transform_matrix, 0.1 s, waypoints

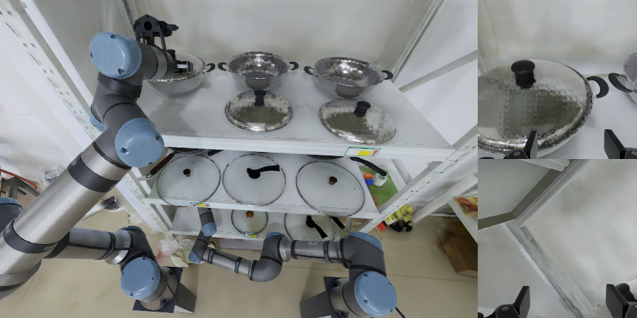R 563 342 224, 92 37 11, 36 -72 -59, 76. L 510 283 961, 89 -2 -46, -3 -100 0, 67. Camera -121 45 1239, 66 4 -75, 6 -100 0
right matrix: 0.143 0.360 0.922 0.563 -0.586 -0.720 0.372 0.342 0.798 -0.593 0.108 0.224; gripper: 0.076
left matrix: 0.459 -0.025 0.888 0.510 -0.010 -1.000 -0.023 0.283 0.888 0.002 -0.459 0.961; gripper: 0.067

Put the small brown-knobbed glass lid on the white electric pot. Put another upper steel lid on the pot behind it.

right matrix: 0.163 0.266 0.950 0.562 -0.604 -0.734 0.310 0.385 0.780 -0.624 0.041 0.204; gripper: 0.075
left matrix: 0.457 -0.065 0.887 0.461 -0.028 -0.998 -0.058 0.195 0.889 0.001 -0.458 0.955
